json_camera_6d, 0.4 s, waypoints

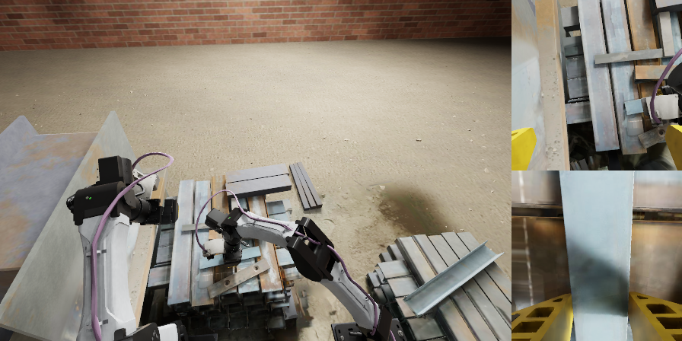R -97 321 870, -17 72 68, -23 -70 68, 39. L -283 119 643, -3 26 96, 100 -3 4, 94. Camera 858, -1 -70 -71
{"right": {"position": [-0.097, 0.321, 0.870], "rotation": [-0.958, 0.044, -0.282, -0.232, -0.695, 0.680], "gripper": 0.039}, "left": {"position": [-0.283, 0.119, 0.643], "rotation": [-0.043, -0.964, 0.262, 0.999, -0.034, 0.039], "gripper": 0.094}}

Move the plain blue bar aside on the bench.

{"right": {"position": [-0.092, 0.303, 0.846], "rotation": [-0.962, 0.056, -0.268, -0.232, -0.687, 0.689], "gripper": 0.000}, "left": {"position": [-0.283, 0.119, 0.643], "rotation": [-0.044, -0.964, 0.262, 0.999, -0.035, 0.039], "gripper": 0.094}}
